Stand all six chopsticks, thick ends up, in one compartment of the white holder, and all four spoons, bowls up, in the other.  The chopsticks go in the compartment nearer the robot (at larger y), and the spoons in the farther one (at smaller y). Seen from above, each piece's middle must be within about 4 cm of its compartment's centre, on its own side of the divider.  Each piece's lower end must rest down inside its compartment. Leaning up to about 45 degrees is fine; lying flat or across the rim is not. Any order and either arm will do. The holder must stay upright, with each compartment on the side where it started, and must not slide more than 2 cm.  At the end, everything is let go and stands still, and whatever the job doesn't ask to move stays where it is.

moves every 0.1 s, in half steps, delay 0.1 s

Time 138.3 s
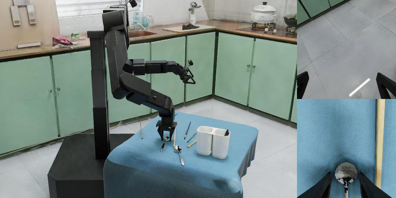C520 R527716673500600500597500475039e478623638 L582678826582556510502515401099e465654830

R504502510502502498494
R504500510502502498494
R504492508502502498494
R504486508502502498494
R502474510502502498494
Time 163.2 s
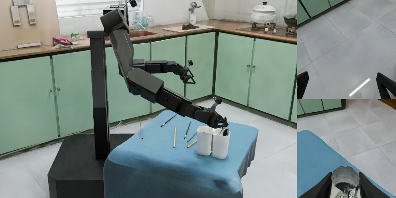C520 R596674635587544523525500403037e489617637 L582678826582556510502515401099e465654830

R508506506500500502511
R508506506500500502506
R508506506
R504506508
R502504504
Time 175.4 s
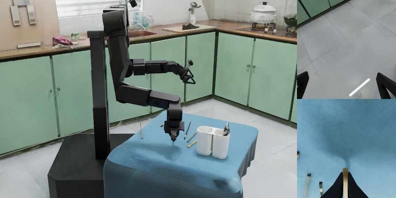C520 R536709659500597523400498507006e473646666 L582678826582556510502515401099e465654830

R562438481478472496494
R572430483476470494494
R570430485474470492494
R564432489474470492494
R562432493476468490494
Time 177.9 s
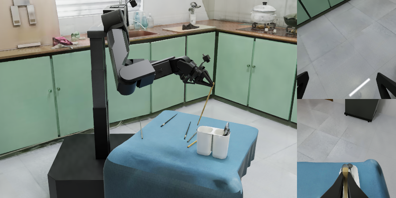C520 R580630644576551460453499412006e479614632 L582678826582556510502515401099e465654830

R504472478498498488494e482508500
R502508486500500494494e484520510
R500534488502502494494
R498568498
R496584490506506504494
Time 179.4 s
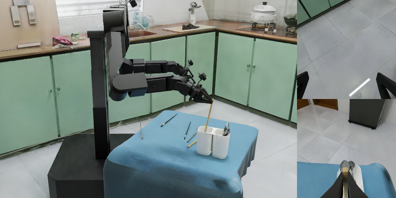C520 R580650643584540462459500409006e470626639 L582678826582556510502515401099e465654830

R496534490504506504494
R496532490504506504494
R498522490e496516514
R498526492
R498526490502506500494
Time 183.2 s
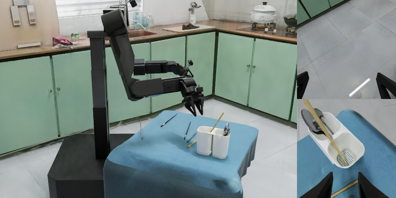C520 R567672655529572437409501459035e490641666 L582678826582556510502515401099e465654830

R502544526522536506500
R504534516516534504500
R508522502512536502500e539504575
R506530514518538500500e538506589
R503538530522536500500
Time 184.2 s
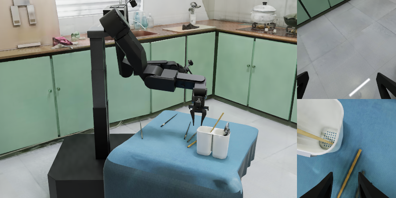C520 R566691663489588454403500523035e509642705 L582678826582556510502515401099e465654830

R502530516520536492500
R506514510514522496500
R510510512510518496500
R510514510508520494500
R508514514512520492500
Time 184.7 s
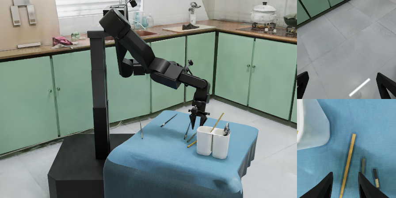C520 R566698667483593468411500545035e516636713 L582678826582556510502515401099e465654830

R508504508508512494500
R508502504504510496500e518482512
R512502504504512494500e522480512
R514500512508514494500
R512500508506510496500
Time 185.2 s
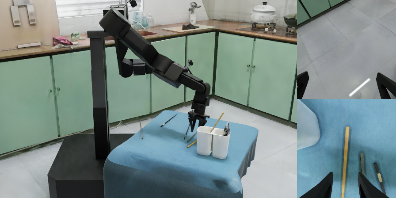C520 R565702668483595475417500555035e519634715 L582678826582556510502515401099e465654830

R510500504504508496500
R512498500502508494500
R512494494500506496500
R510490492
R514488492
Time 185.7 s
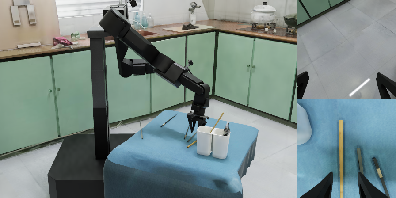C520 R565704671483596479420499561035e520633716 L582678826582556510502515401099e465654830

R512488492
R512488492
R512488490
R510490492
R504494492
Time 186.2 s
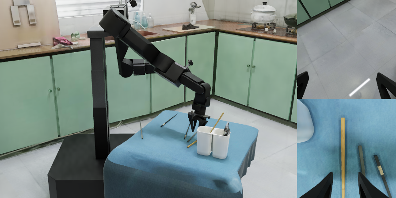C520 R566703671484597479420500561035e520632716 L582678826582556510502515401099e465654830

R500498492
R498500494
hold
hold
hold
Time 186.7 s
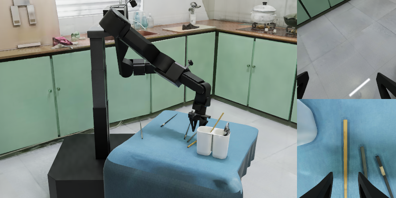C520 R567703670484596479421500561035e521632716 L582678826582556510502515401099e465654830

R500506500
R500512500
R496524500
R496532498
R494540500
R492538502
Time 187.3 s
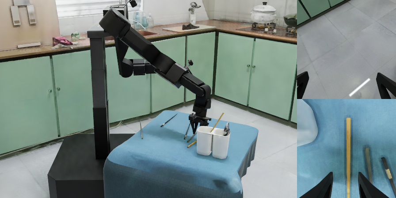C520 R568707669485596478421502561035e521632714 L582678826582556510502515401099e465654830

R492534506
R492524506
R488522506
R488522504502500502500
R486526502
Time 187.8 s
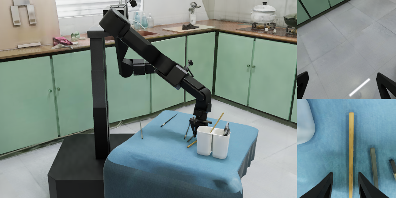C520 R569711669486597479421502561035e521632710 L582678826582556510502515401099e465654830

R484526500
R482524502
R482524504
R484522504
R482518502
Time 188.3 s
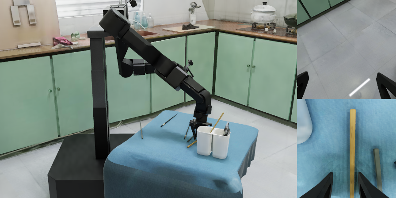C520 R569714669486597479421502561035e521632708 L582678826582556510502515401099e465654830

R484514500
R482512500
R484512502
R484512500
R486510500
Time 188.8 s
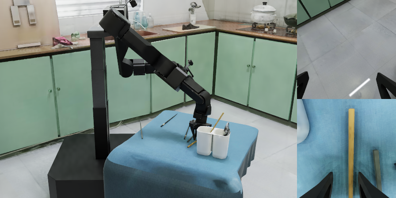C520 R568715669485597479421501561035e520633707 L582678826582556510502515401099e465654830

R494504500
hold
hold
hold
R500500500500500500464
R500500500500500500464
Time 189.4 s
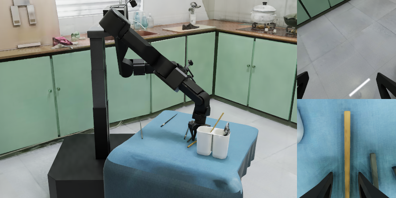C520 R567716669484597480421500561029e520633707 L582678826582556510502515401099e465654830

R500500500500500500477
R500500500500500500494
R500500500500500500494
R500500500500500500494
R500494500
R500486500
R500472500
R504458498
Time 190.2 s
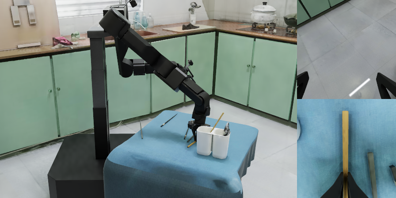C520 R566715670484597482421498561005e520633707 L582678826582556510502515401099e465654830

R508458496
R512464492494500498495
R510476488
R512482492
R512484494
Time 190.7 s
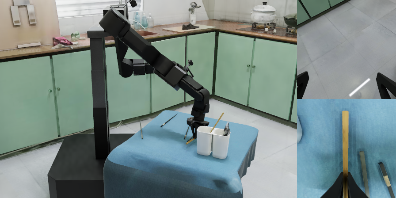C520 R565712670483597482421497561005e520633711 L582678826582556510502515401099e465654830

R512484494
R512484494
R512484496
R512488498
R512490502
R508494500
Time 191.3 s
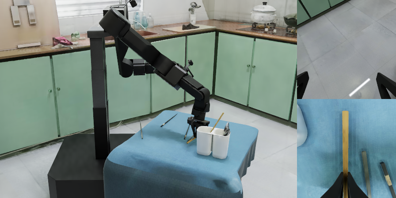C520 R566710670483597481421499561005e520633712 L582678826582556510502515401099e465654830

R502496500
hold
hold
hold
hold
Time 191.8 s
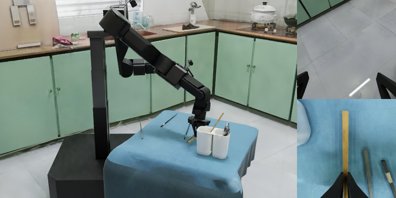C520 R567709670484597480421499561005e520632712 L582678826582556510502515401099e465654830

R498496498498496502495
R496490496496492504494
R494478492490484506495
R488470488484478510495
R486464486478472512494
R476468484478470514495
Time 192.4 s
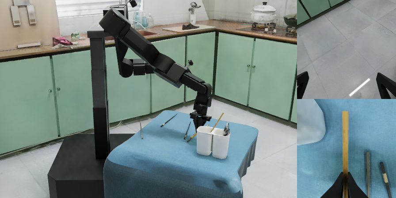C520 R568703668484595473415500552005e520632714 L582678826582556510502515401099e465654830

R478466482476470512495
R482462480474470510495
R486462484474470508495
R486466488474470508495
R486472490474470506495
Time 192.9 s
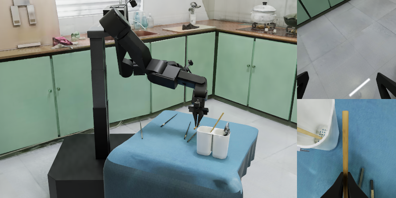C520 R566692664486586450404500527005e512639716 L582678826582556510502515401099e465654830

R488476490474468504495
R486480492476470504494
R486482494476470502494
R488482496476470500495
R486480496476470500495
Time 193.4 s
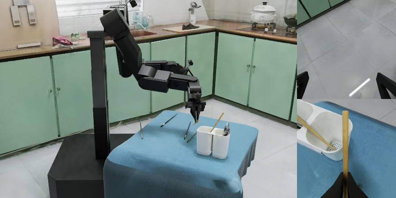C520 R565683661503570429400501496005e498648715 L582678826582556510502515401099e465654830

R486480496476470498494
R486476494474472496494
R486474490474472496494e431524451
R488472488476470494495e433520435
R490464474472468491494
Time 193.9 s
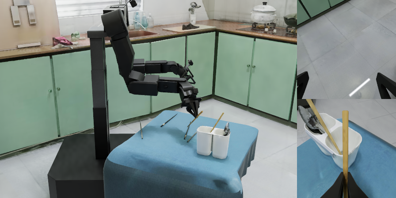C520 R566677663528553420405501468005e483653711 L582678826582556510502515401099e465654830

R484466476476472492494
R490468486478470490494
R490466484478470488494
R488462474478472490494e439498425
R491460470480472488494e443494419
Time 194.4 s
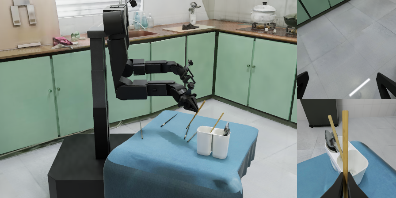C520 R566668659554533422417502444005e468656699 L582678826582556510502515401099e465654830

R499448466478470486494
R497450466480472486494
R503444462482470484494
R505440452482470484494
R511430438482474484494
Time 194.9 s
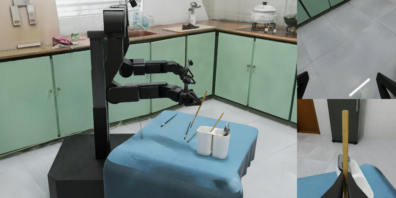C520 R569656655576513436435503424005e459654682 L582678826582556510502515401099e465654830

R515428426484478484494
R517434426486482486494
R519446430490486490494
R515484446494492494494
R511514454494498496494
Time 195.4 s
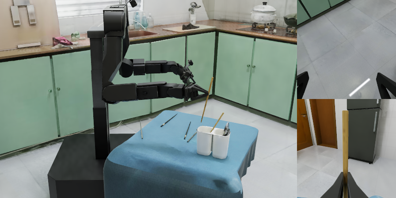C520 R575638643590492457457501410005e456646663 L582678826582556510502515401099e465654830

R505558468
R498582474
R496570480504504506494
R496576486506504506494
R496576490
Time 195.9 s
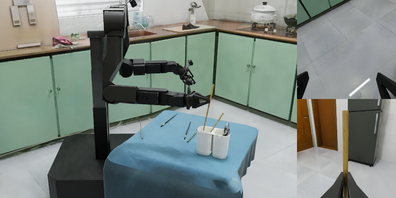C520 R576647639590489458458500409005e457645662 L582678826582556510502515401099e465654830

R496576488502504506494
R494574490504502508494
R496562492
R496558492
R498546494
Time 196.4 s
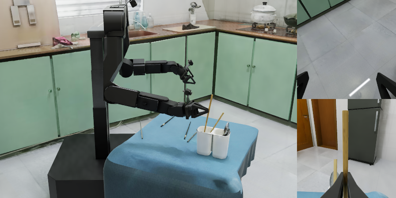C520 R576660638590489458458500409005e458646664 L582678826582556510502515401099e465654830

R498540496
R498534494
R498536494
R498534496
R498528496
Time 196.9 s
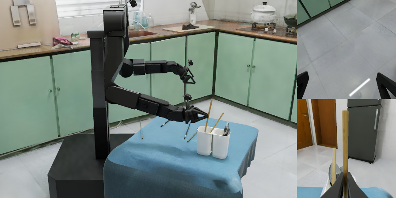C520 R576666638590490458457500410005e459647665 L582678826582556510502515401099e465654830

R498526496
R496526496
R498526496
R498524496
R498520496
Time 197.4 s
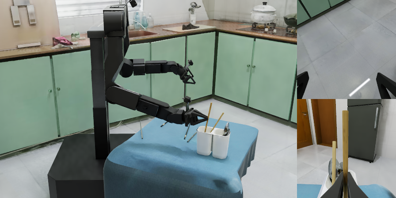C520 R575669638590490458457500410005e460647666 L582678826582556510502515401099e465654830

R498516496502502502531
R498514496502502502531
R498514496502502502525
R498512496502502502506
R498514496
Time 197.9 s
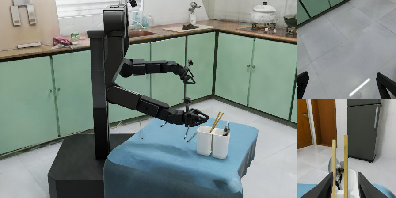C520 R575670638590490457457500410034e460647666 L582678826582556510502515401099e465654830

R498510496
R500506498
hold
hold
hold
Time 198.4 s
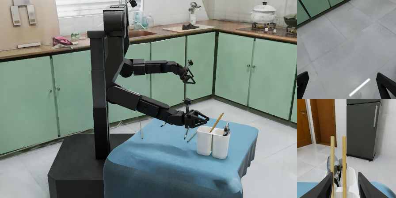C520 R575671638590491457457501410035e460648667 L582678826582556510502515401099e465654830

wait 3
R492496502
R486492506
R472486513
R458480519500500500500
R450484523500506506500
R452484525502510508500
R469484531506514508500
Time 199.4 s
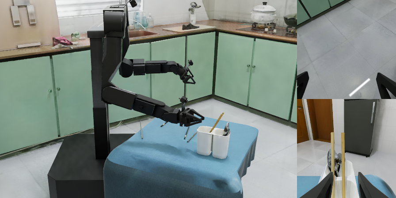C520 R570671640589496454454500411035e455648668 L582678826582556510502515401099e465654830

R478494526508520512500
R488502526512524512500
R494504524514526514500
R503502528514526512494
R510492526514526510494
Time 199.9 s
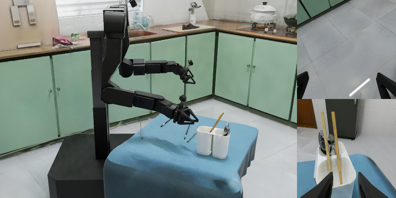C520 R562677645574517435434498425034e454653680 L582678826582556510502515401099e465654830

R508500524516526510495
R504502524516526510500
R502510522518526512500
R504512522518526510500
R500518520520528512500
